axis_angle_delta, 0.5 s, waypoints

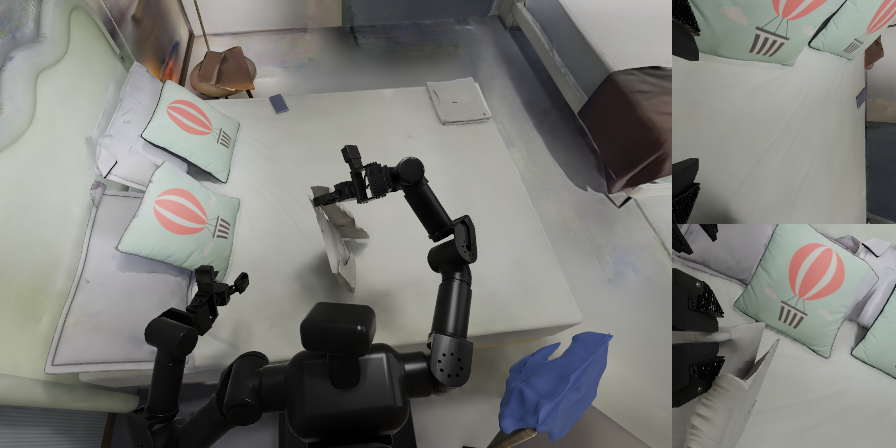R 558 32 439, 25 67 -70, 42 -72 -55, 10. L 408 358 279, 81 -15 -57, -16 -99 3, 82. Camera -92 15 1394, 51 -3 -86, -8 -100 -2

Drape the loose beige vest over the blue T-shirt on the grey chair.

right position: 6.0 -0.6 0.5; rotation: 0.46 0.53 -0.71 20.0; gripper: 0.0
left rotation: -0.36 0.75 -0.56 0.2
